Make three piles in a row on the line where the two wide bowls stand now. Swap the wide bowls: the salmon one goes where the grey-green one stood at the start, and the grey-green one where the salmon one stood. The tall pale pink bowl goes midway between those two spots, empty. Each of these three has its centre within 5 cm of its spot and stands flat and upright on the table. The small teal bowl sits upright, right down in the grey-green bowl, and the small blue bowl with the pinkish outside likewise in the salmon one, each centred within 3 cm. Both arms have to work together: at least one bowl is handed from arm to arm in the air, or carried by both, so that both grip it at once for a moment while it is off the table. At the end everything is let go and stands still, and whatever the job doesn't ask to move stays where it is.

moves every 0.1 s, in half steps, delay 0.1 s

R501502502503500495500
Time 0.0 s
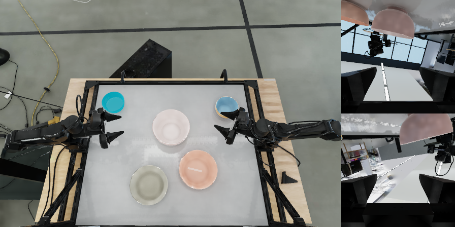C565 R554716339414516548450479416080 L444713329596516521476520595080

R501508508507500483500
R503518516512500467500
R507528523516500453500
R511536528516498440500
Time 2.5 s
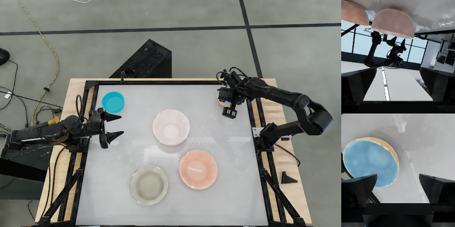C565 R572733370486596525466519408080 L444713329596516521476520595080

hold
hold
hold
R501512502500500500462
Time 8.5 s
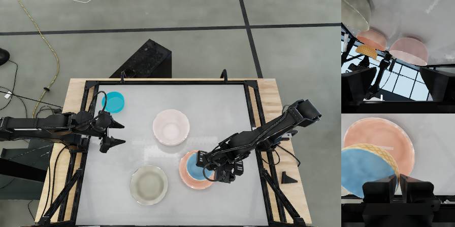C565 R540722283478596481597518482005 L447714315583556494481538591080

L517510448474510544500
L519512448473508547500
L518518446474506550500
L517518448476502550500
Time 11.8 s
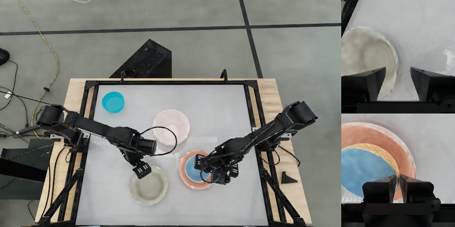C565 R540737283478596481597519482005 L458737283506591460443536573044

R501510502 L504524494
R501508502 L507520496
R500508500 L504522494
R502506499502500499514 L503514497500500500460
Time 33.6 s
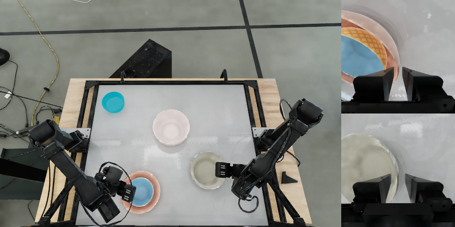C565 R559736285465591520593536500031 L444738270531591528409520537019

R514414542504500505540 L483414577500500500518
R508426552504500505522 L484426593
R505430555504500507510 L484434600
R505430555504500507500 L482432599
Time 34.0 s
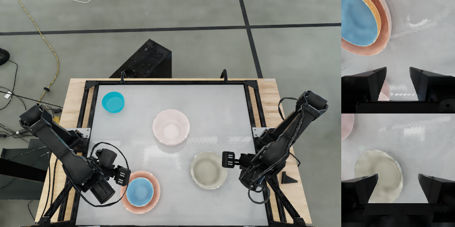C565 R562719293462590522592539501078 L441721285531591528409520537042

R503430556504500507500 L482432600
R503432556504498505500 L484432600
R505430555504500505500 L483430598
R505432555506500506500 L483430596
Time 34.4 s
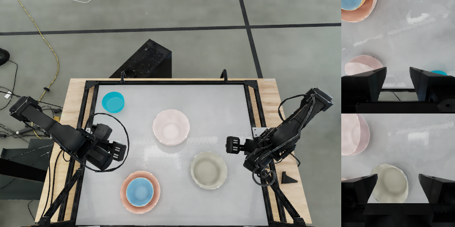C565 R563705304458588524591542502079 L438707305531591528409519537042

R505436553504500507500 L484436592502500499500
R503440549504500505500 L486440587
R503464528 L491464549
R502488508 L497488516
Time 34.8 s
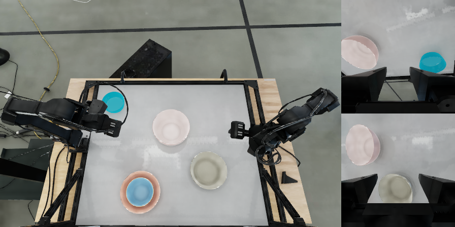C565 R563693314455585527589546503079 L435695323531590529409519538042

hold
hold
hold
hold
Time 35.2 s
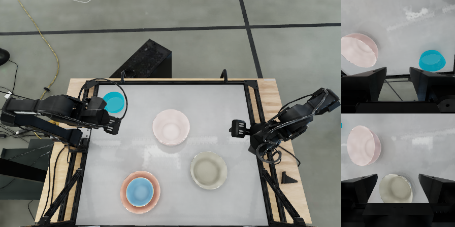C565 R564692314455585527589546504079 L435694324531591529409520537042

L504510511503492501500
L512540544508472504500
L514576588517446507500
L497608627524424509500
L462628649529412512500
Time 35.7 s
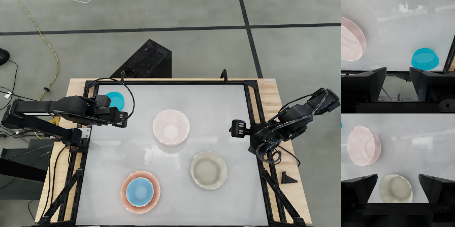C565 R564692314455585527589546504079 L437705336519589542402514514042

L422632647533408512500
L386624628534412514500
L370604593530424514500
L384578557523442512500
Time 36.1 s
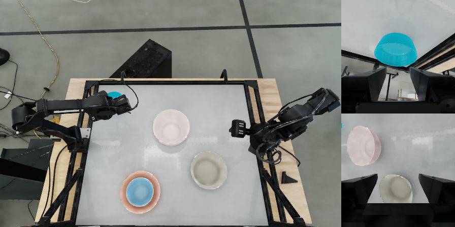C565 R564692314455585527589546504079 L420731363478577560410509457042

L423546527515466508500
L470518510508486504500
L494502502
hold
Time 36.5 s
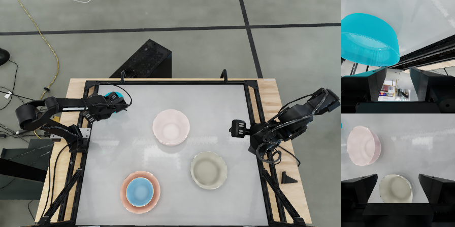C565 R564692314455585527589546504079 L407739369462570560421509439042

hold
hold
hold
L501512502
L501524502
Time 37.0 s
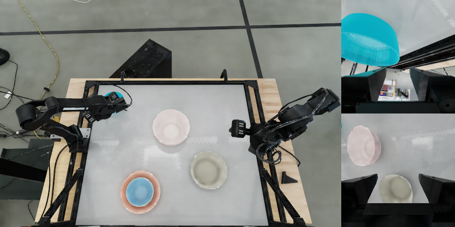C565 R564692314455585527589546503079 L407739369461570560421509439042

L501530502
L503530501
L500520500
L500518500
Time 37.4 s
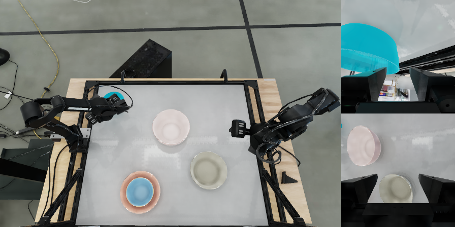C565 R564692314455585527589546503079 L408745369462570561421510439042

L501522502
L498516501498500501460
L500506500500500500460
L497502499500500500472
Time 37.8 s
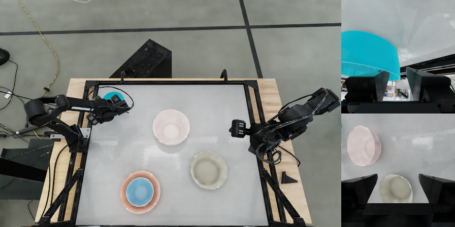C565 R564692314455585527589546503079 L408748369462570561421510439019

L500500500500500500492
L497500499498500501493
L499500498498500501493
L500502500500500500493
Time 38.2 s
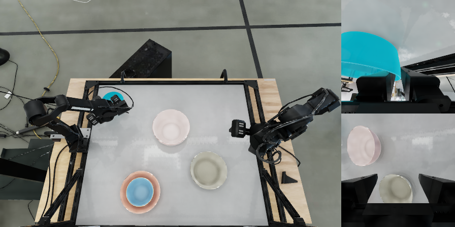C565 R564692314455585527589546503079 L408748369462570560421510439008

L502476499
L503452497500502500493
L525426486500514500493
L545414477500526500493
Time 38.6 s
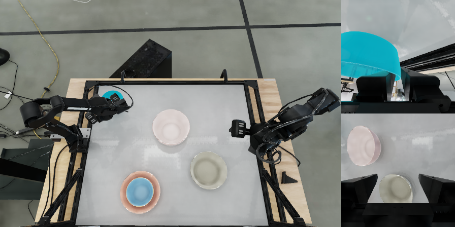C565 R564692314455585527589546503079 L409742368463570561420509441008

L560408472502532499494
L557412467500534500494
L560412466500534500494
L561412468500534500494
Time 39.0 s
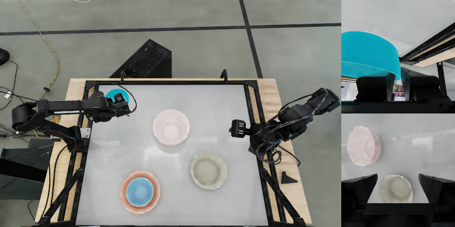C565 R564692314455585527589546503079 L420724362477570568409509460008

L558418471500534500494
L554424472500532500494
L532456483499518498494
L508484493
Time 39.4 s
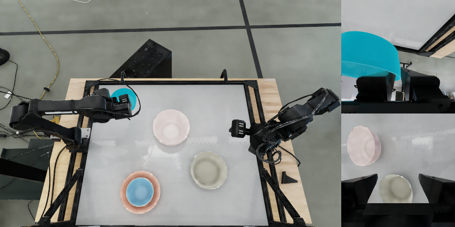C565 R564692314455585527589546503079 L431709357492570571402509481008

hold
hold
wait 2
L510500499500502500494
L542498495498510501494
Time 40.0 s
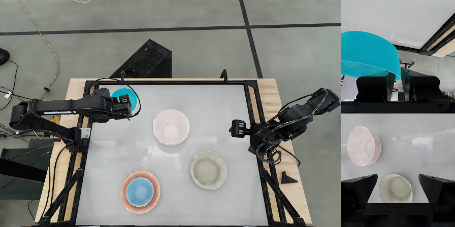C565 R564692314455585527589546503079 L431708356493570571402508482008

L584496485496522499494
L624496474492536501494
L658500461492546501494
L684506446492554501494
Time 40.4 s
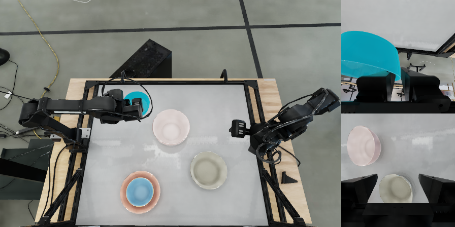C565 R564692314455585527589546503079 L450708352505573568400508499008

L703512426494560500494
L709520407496564499494
L708530388499568498494
L698538377501568496494
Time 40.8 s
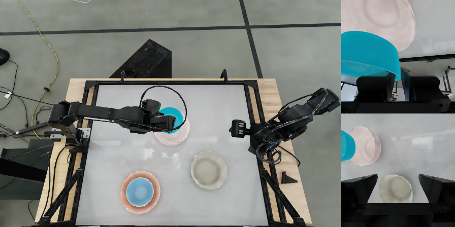C565 R564692314455585527589546503079 L490712337532576557409508540008

L681540370504566494494
L655544368506562494494
L626542375506556492494
L597538391506546492494
